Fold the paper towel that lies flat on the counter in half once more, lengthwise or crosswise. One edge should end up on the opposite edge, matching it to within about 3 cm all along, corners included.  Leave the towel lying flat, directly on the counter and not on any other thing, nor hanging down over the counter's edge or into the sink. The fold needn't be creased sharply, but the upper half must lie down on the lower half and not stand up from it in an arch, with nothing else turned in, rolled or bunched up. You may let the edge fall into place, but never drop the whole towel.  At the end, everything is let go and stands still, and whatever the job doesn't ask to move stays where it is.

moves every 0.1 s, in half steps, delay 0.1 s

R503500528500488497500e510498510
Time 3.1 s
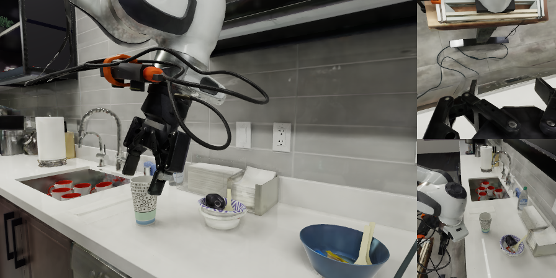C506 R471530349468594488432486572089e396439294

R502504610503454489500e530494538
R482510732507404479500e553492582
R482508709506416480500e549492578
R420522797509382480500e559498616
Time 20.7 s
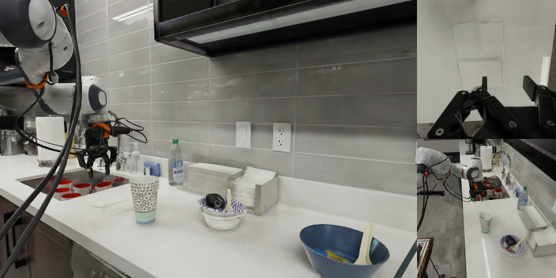C506 R400557469502600500438502421060e408456355

R497502489
R497500492
R497498494
R497496497
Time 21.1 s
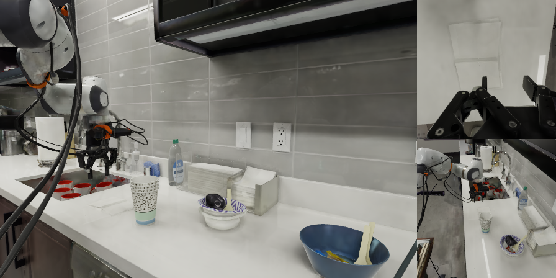C506 R400558468500600499439499421060e408456354

R500494497
R500494497
R501496499
hold
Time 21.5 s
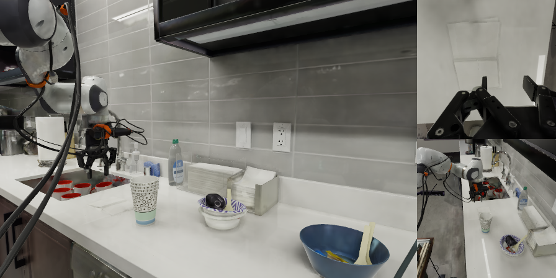C506 R400557467500600499439499421060e408456354

hold
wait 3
R500502503
R500502503
hold
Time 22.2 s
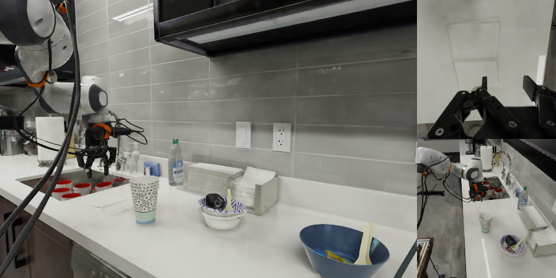C506 R400557467500600500439500421060e408455354

hold
hold
hold
hold
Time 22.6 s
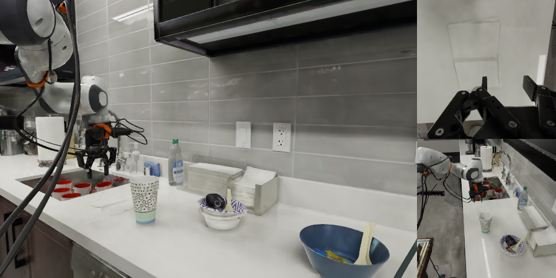C506 R400557467500600500439500421060e408455354

hold
hold
hold
hold
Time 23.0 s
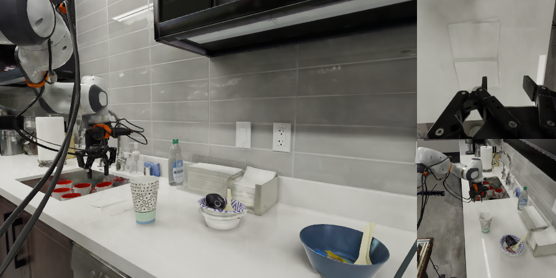C506 R400557467500600500439500421060e408455354

hold
hold
hold
hold
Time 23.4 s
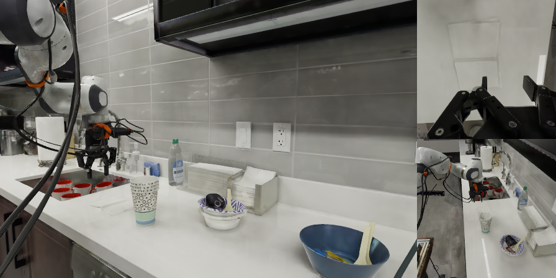C506 R400557467500600500439500421060e408455354

done
